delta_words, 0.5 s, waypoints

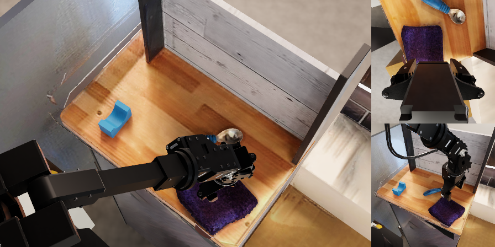R 65 781 241, 9 98 16, 81 -17 56, 56. Camera 904, 0 92 40, 100 0 0

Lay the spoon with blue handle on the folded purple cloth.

R left 26 down 27 away 42 tipnear 4 ccw 24 tipleft 2 close 6
